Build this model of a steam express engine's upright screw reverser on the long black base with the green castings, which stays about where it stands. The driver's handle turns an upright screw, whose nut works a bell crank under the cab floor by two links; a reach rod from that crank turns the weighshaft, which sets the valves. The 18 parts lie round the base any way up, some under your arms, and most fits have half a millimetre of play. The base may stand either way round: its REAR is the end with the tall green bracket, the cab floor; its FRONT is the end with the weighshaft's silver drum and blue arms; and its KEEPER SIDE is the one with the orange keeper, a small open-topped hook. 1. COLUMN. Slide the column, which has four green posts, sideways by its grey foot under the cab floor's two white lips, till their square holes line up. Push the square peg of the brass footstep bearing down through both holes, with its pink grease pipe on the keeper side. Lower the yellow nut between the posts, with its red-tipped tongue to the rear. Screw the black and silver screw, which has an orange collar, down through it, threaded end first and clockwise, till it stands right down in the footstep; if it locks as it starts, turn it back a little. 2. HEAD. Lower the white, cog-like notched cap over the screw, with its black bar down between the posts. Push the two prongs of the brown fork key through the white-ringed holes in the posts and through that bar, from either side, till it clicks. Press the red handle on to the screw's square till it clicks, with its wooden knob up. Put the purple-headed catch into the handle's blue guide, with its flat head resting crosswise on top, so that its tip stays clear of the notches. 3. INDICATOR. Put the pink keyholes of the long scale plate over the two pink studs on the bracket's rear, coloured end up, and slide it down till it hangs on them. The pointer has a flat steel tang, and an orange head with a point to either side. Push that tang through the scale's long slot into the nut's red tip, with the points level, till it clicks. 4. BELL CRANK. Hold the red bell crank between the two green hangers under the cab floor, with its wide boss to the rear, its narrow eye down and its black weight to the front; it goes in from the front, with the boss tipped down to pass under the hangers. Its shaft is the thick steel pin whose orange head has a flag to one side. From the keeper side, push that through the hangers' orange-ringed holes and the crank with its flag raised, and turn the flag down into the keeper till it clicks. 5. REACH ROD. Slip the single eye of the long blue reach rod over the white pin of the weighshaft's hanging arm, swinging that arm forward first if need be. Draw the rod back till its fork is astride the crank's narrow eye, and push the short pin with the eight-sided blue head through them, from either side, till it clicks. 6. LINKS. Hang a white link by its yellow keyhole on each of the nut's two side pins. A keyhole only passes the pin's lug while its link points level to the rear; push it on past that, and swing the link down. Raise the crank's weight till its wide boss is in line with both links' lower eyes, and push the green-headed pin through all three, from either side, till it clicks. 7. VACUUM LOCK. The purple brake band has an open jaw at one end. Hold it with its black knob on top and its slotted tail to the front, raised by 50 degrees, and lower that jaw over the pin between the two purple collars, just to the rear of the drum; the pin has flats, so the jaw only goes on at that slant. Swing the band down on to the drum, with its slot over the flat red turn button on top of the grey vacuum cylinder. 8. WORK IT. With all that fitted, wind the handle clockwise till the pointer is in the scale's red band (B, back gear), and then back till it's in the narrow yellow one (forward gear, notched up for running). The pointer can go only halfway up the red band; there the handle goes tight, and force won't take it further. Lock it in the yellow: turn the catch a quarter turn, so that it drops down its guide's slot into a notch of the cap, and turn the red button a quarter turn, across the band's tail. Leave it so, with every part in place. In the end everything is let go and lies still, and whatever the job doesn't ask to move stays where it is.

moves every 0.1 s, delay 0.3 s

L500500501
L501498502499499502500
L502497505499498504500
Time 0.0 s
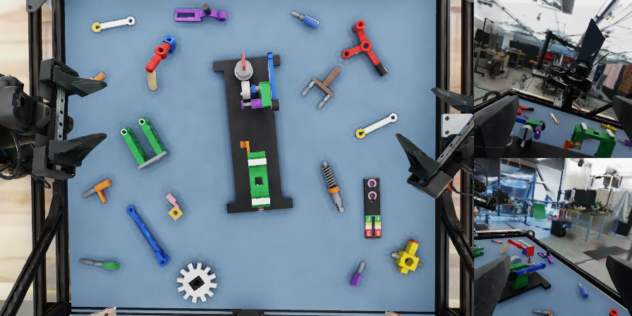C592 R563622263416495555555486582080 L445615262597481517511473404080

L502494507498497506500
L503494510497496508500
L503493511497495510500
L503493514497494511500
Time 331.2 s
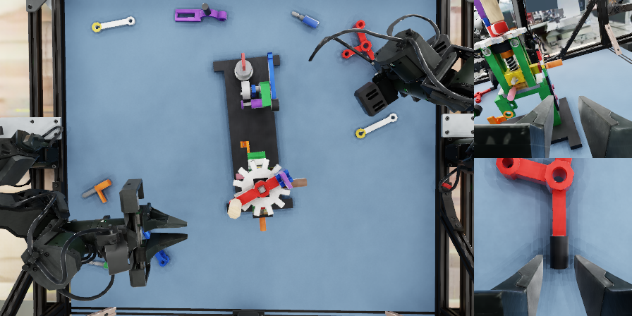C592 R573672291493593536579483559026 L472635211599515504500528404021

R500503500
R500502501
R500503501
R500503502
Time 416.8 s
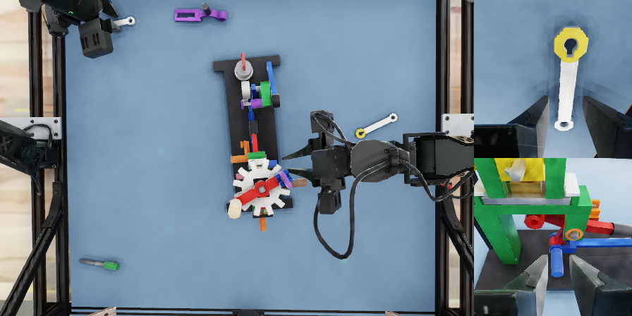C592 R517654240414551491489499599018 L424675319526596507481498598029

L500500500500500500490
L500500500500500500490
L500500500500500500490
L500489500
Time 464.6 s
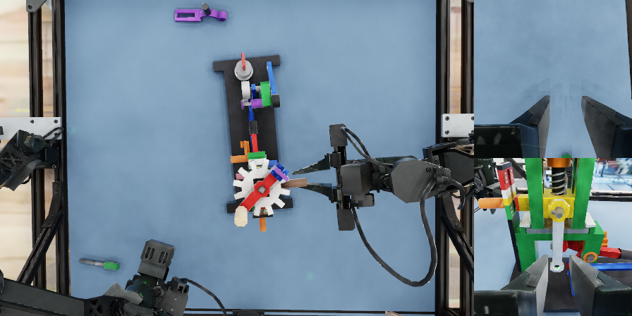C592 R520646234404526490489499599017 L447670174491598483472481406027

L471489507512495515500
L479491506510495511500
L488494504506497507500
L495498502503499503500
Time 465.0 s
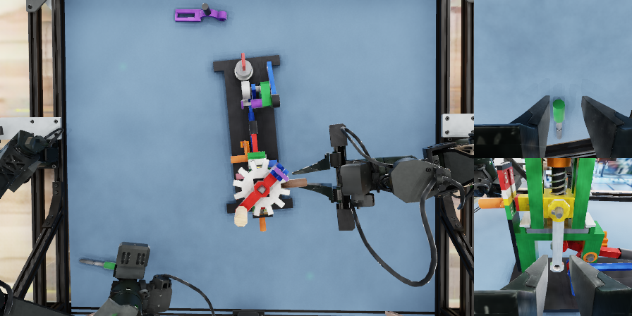C592 R520646234404526490489499599017 L432667176465594498483492402027

hold
hold
hold
hold
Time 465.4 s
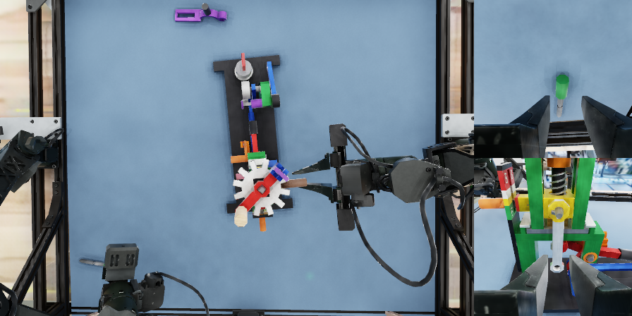C592 R520646234404526490489499599017 L427665178455589505488500401027

hold
L498503500
L496507501
L495509501
L495508501
L497505501
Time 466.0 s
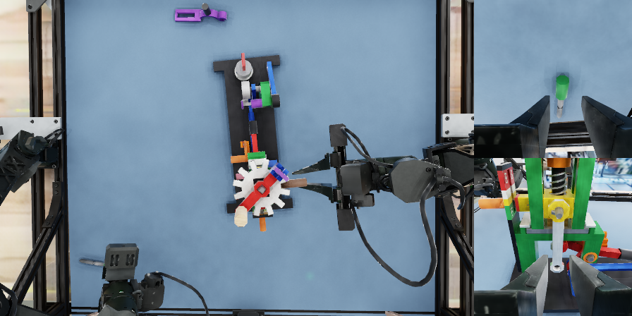C592 R520646234404526490489499599017 L426666178455589505488500401027

L497505501
L496505501
L496505500
L497505500
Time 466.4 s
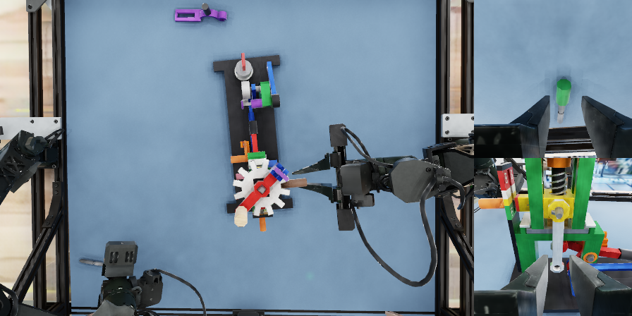C592 R520646234404526490489499599017 L425668178455589505488500401027

L498504500
L498504500
L497504501
L497504500
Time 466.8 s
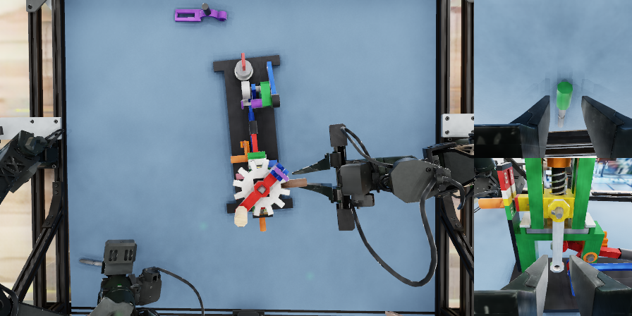C592 R520646234404526490489499599017 L424670179455589505488500401027

L497504501
L498504500
L497504500
L498504500
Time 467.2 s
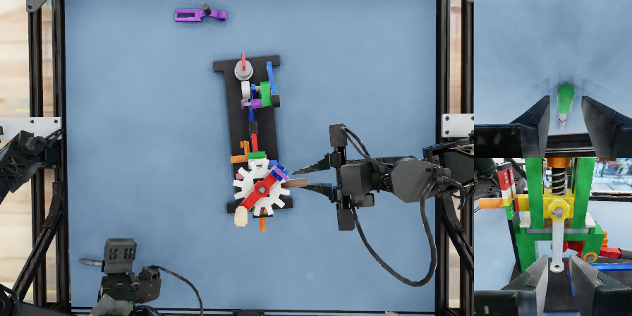C592 R520646234404526490489499599017 L423672179455589505488500401027

L498504500
L497504501
L498504500
L498503500
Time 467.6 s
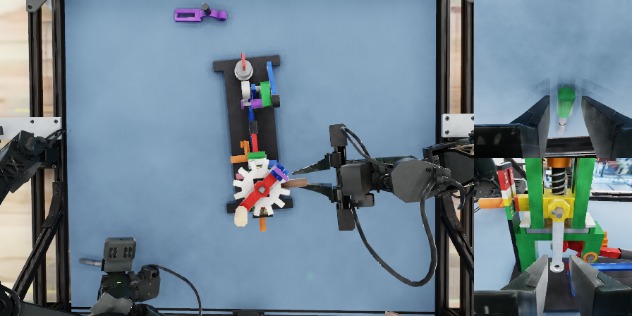C592 R520646234404526490489499599017 L422674179455589505488500401027

hold
hold
hold
hold
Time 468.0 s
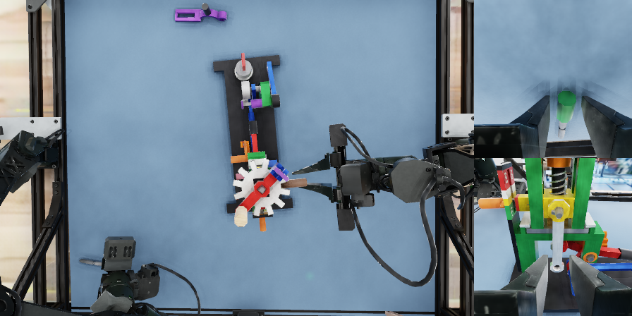C592 R520646234404526490489499599017 L421675179455589505488500401027

L500500500500500501473
L500499500500500501473
L500500500500500500485
L500499500500500500487
L500500501500500500487
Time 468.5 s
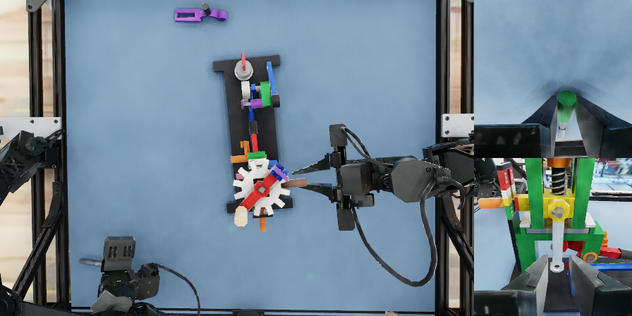C592 R520646234404526490489499599017 L421675179455589505488500401014

L500500500500500500487
L499489500
L500477500
L500472499
L500472500
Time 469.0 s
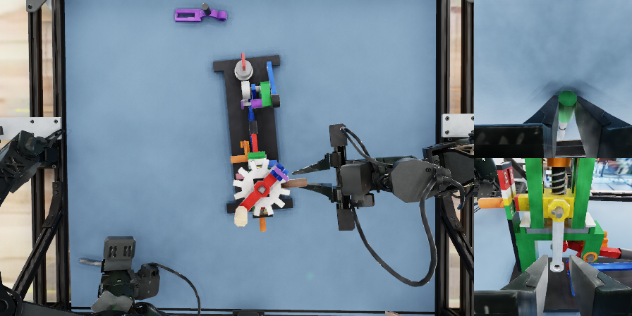C592 R520646234404526490489499599017 L421674179455589505488500401013

L500483501
L500494500
hold
hold
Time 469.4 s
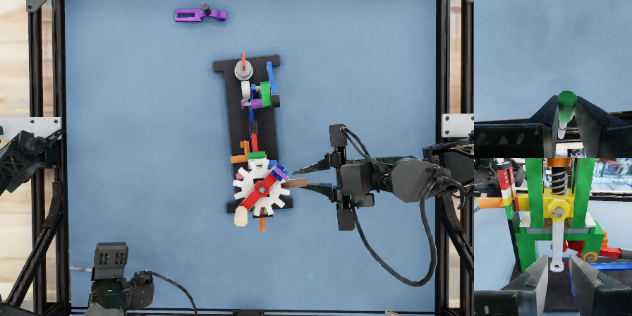C592 R520646234404526490489499599017 L421664179454589506488500401013

hold
hold
hold
L501500501499501499490
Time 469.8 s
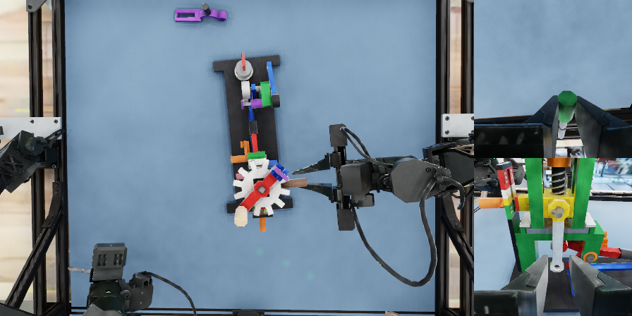C592 R520646234404526490489499599017 L421664179455589505488500401013

L502501502499503498490
L504502504499506498490
L506502505497509497490
L508503506496512497490
L510503507496515496490
L511503509496518495490
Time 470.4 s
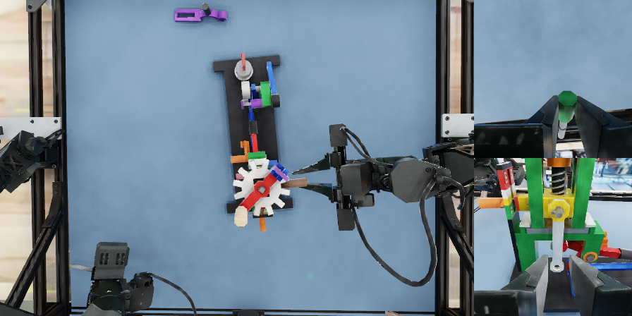C592 R520646234404526490489499599017 L422664180457590507483499401013

L513504511496520495490
L514504512496522496490
L515503512497524495490
L516503512497525495490
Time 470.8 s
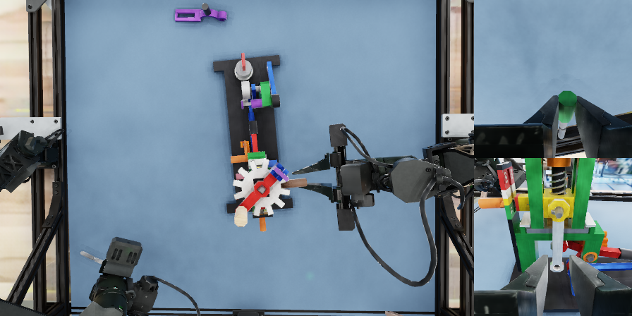C592 R520646234404526490489499599017 L426665183463592510462495408013

L517502513498525496490
L517502513498526496490
L517501513499527496490
L517501514500527497490
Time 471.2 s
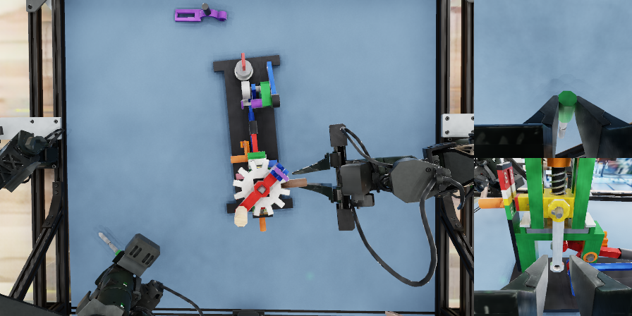C592 R520646234404526490489499599017 L432666188473595517434495425013

L517500514501526498490
L517500514501526498490
L516499513502526498490
L515498513503524498490
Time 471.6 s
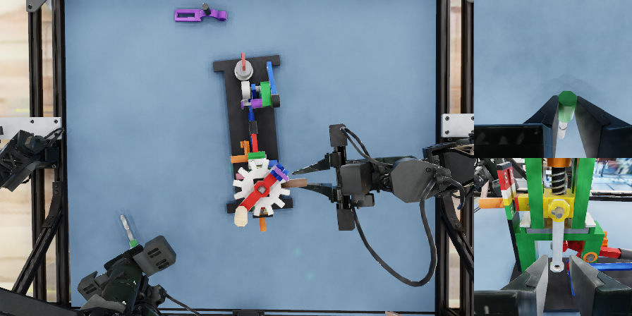C592 R520646234404526490489499599017 L438667193485596524411497454013

L515498512504522499490
L513498511504520500490
L512498510504519500490
L510498509504517500490
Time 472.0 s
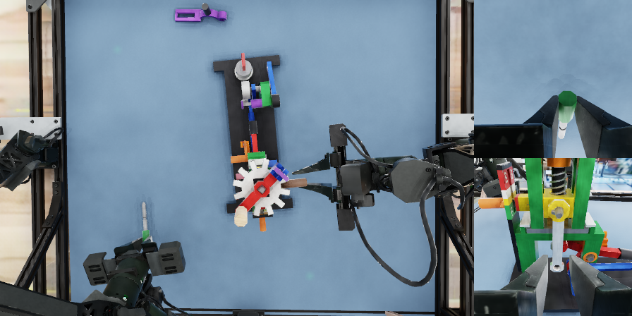C592 R520646234404526490489499599017 L444667198496595530401500487013

L509498508503514500490
L508498506502511500490
L506498504502508500490
L503499502502505500490
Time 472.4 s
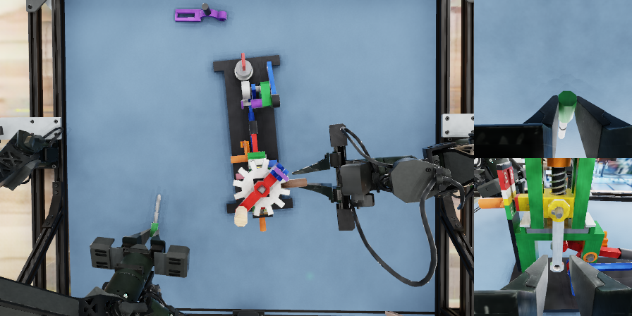C592 R520646234404526490489499599017 L449666202503593536401499512013

L501499501
hold
hold
hold
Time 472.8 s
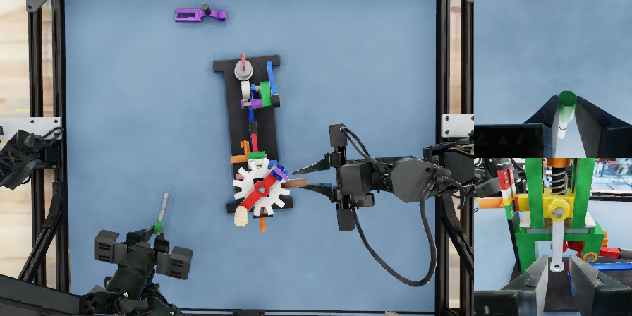C592 R520646234404526490489499599017 L451665204506592538402498521013

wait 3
L501500500
L503500502500503500490
L506500503501507500490
L507501505503510501490
L509501507504512501490
L511500509505515501490
